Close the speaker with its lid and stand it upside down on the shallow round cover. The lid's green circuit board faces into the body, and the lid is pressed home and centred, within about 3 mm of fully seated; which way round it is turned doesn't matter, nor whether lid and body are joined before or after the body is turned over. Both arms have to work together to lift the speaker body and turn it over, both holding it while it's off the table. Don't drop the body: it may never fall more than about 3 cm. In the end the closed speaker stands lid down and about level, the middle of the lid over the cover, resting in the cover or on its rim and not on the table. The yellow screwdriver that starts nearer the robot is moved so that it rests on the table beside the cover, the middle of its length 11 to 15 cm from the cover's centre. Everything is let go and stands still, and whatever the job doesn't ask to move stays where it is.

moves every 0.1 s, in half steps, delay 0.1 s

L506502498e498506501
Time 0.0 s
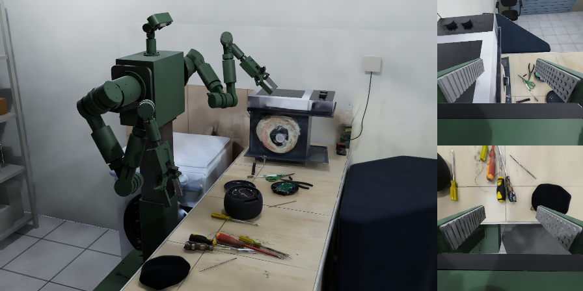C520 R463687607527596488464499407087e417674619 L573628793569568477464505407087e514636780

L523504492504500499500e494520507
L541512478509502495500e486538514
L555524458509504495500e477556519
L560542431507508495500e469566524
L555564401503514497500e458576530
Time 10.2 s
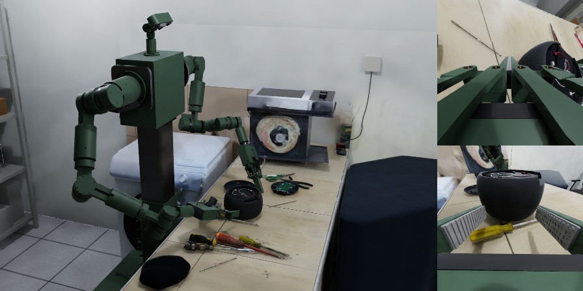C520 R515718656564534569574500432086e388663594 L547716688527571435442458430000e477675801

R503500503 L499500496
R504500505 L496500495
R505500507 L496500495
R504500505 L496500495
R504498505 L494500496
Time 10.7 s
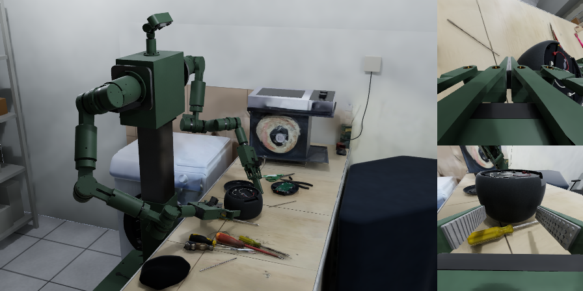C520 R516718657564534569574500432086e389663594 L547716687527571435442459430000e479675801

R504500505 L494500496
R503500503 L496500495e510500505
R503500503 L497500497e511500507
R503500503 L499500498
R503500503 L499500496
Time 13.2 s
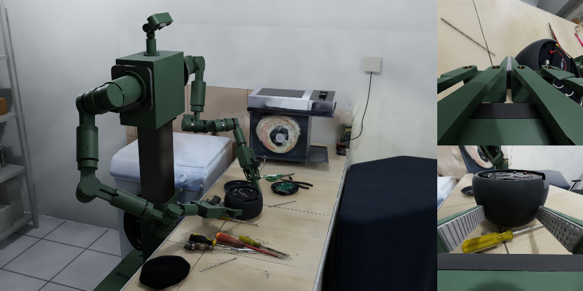C520 R518718659564534569574500432089e391664595 L545716685528571436442459430000e481675801

R501484502 L496486495
R503480501503500497500 L497480497
R503474501507500495500 L497474497
R501470504507500495500 L497470497e515496499
R501470502505500496500 L498468494e516496498
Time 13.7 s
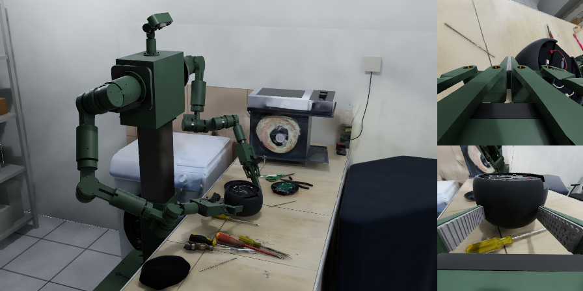C520 R518712659564529571574500433089e390664595 L545710685528572436442459429000e482674800

R501470502505500496500 L498468494
R503472501507500495500 L496468495
R501472502507500495500 L496470495
R501470504507502495500 L496470495
R501470502506500493500 L496468495
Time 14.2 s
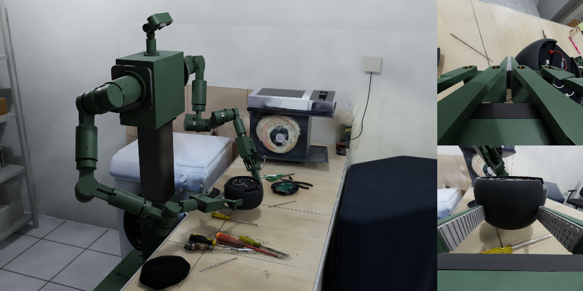C520 R518705660566523572574500433089e389664595 L545703685528572436442460429000e485672799

R501474502505500496500 L496472495e518494497
R503478501503500497500 L496476495e520494501
R501484502 L497482497
R501488502504500499500 L496486495
R501492502 L496490495
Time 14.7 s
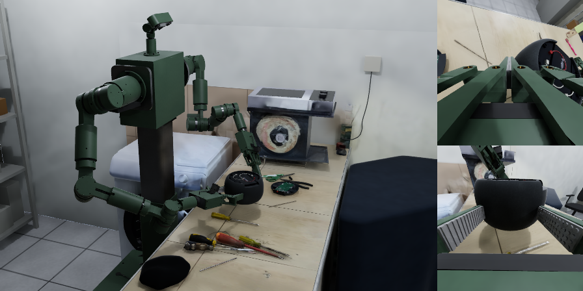C520 R519699660566518573574500433089e388664595 L545698685528572436442459429000e487671798

R501494502 L497494497
R501496502 L494496496
L494496496
L497498497
L496498495
L496498495
L497498497
L495496498
L494496496
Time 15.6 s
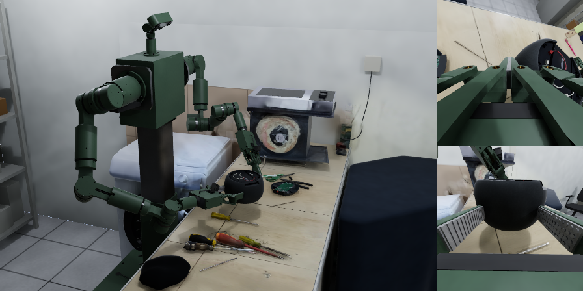C520 R519699660566518573574500433089e388664595 L545697685528571436442459429000e487671798

L496498495
L496498495
L496498495
L497498497
R501498504507500506500 L497498499
R505498507513500512500 L500498500
R510498511518500519500 L506498504
R514498514524500523500 L509498507
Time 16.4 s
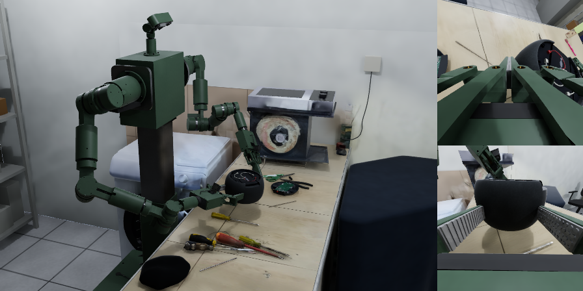C520 R520699661565518574573513433089e390664595 L546697686528572436442459429000e488671798

R514498516526500524500 L510498509
R515498518524500525500 L510498511
R515498518524500525500 L511498513
R516498520526502524500 L511496513
R518498521526502524500 L514496514
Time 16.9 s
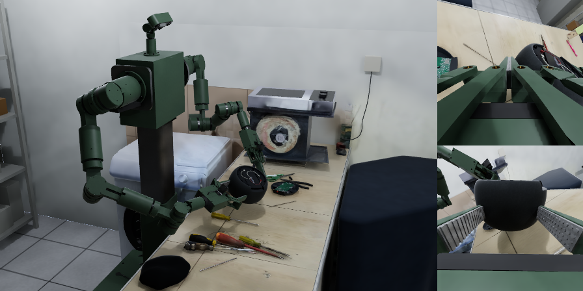C520 R524699665561514578565546440089e398664596 L550697690528572436442460429000e490672801

R518498521526502524500 L514498514
R520496520525502523500 L514498516
R520498520525502523500 L514498516
R511498513516502513500 L507498508
R512498515516502513500 L507498506
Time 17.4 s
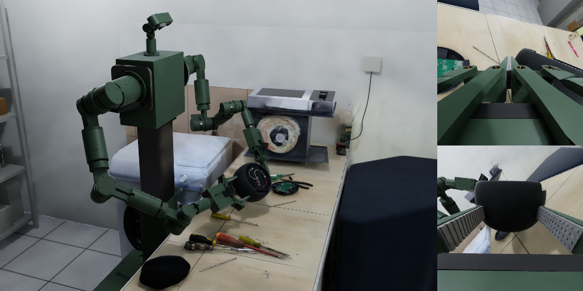C520 R528698670561509579553570452089e404666599 L555697694528572436442459429000e492672804

R518498519522502520500 L511498513
R512498515514502514500 L508496510
R513498517514502514500 L510496509
R518500519522502520500 L513498512
R514500516516502513500 L510498509
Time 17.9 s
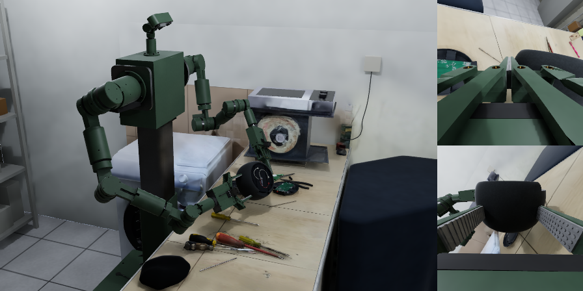C520 R533698674561505579538586465089e408667602 L559697699528572436442459429000e494672806

R514498516516504513500 L510498511
R518498519520504520500 L514496514
R513500519516502515500 L510498511
R513498519516502513500 L510498511
R518498521520504518500 L514498514
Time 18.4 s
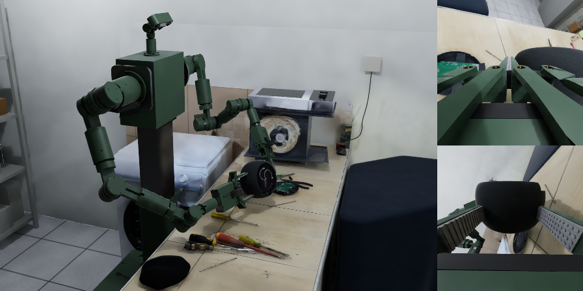C520 R537698678564501577522596480089e411669606 L563697703528572436442459429000e496672809

R515498518516504515500 L510498511
R513498519514504516500 L510498511
R518498521518504519500 L514498514
R515498518516502515500 L510496511
R515498518516504515500 L510496511
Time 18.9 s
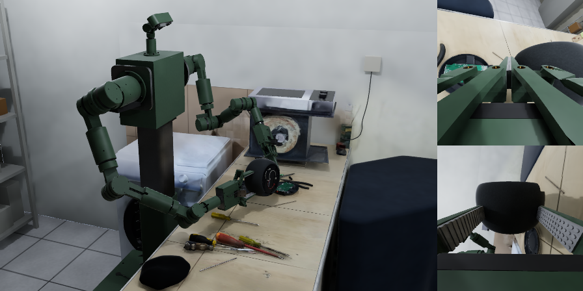C520 R541698682566500575507600493089e413670610 L567697707528572436442459429000e499672812

R518498521518506519500 L514498514
R513498519514504516500 L510498511
R511498517514504514500 L510498511
R513498519514506516500 L512498510
R513498519514508516500 L510498511
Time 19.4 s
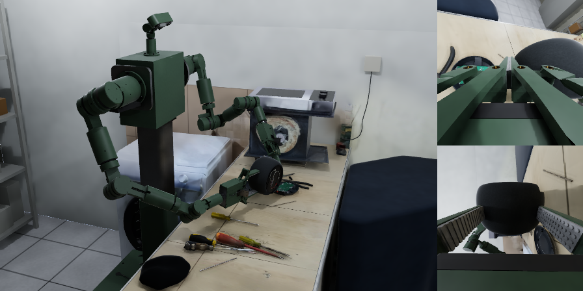C520 R546698686571501571491599508089e414671612 L571697712528572436442459429000e501672814

R507498512510504509500 L504498505
R506498511507502508500 L503498503499498503500
R511498513509504512500 L507498508
R509498514510504511500 L507498508
R507498512510504511500 L506500504501500502500
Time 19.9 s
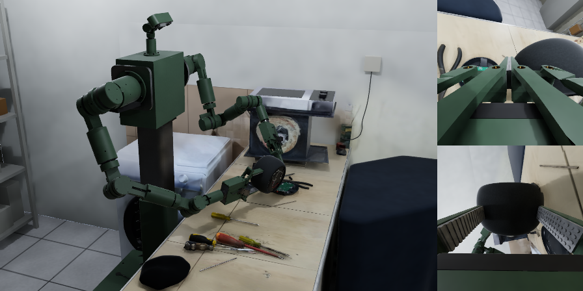C520 R548699689574503568481597517090e414672614 L574697715528572436443459429000e502671816

R506498511508504510500 L503500503
R506498511505502509500 L503498503499498503500
R506498511505502509500 L503498503
R505498509507502506500 L501498504
R505498507507502506500 L501498502499498503500
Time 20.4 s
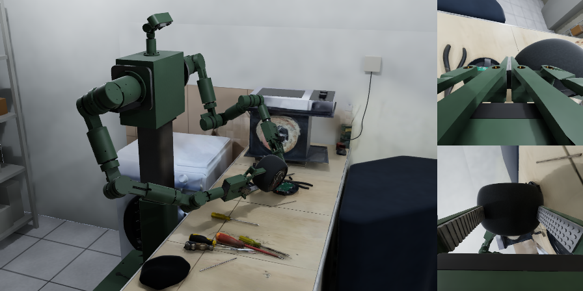C520 R550699691575505565473593524090e414673615 L576697717528572437445458428000e503671816

R505498507505502507500 L503498501
R503498508504502505500 L500498500
R505498507504502505500 L500498500501500502500
R505498507504502505500 L500498500
R502498506 L500498500
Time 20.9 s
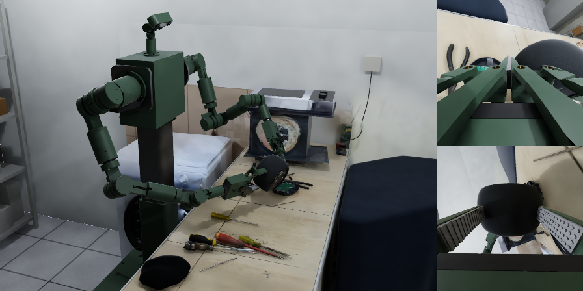C520 R552699692577507564469591528090e414673616 L577697718528573438446458427000e504670816

R502498506503500503500 L499500498499500503500
R502498506504500505500 L499498498
R502498506503502503500 L500498500
R502498506503502503500 L500498500499498503500
R503498508504500505500
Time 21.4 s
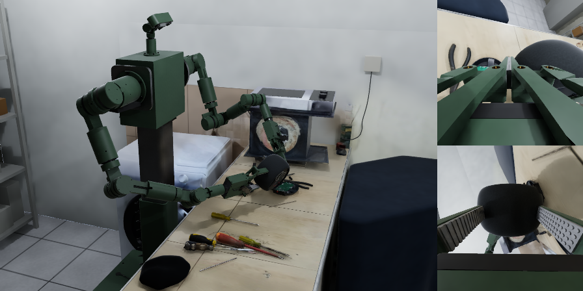C520 R552699693577508563466589531090e414673617 L578697719528573438448457426000e505670816

R504498505 L499498498
R502498506503500503500 L500498500501500502500
R502498506504502505500 L500498500
R502498506 L499498498499498503500
R502498506503500501500
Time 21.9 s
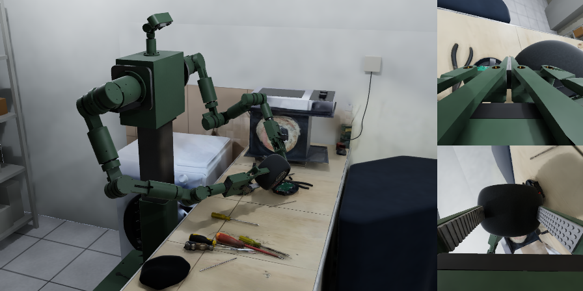C520 R553699694578509562464587533090e415673617 L579697720528574439449457425000e505669816

R501498504 L497500497
L497498497
L496498495
L496498495
L496498495
L496500495
L496500495
L496498495
R505498507505502507500 L503498501499498503500
R509498512509504514500 L507498506500496504500
R513496519513504519500 L510498511501494508500
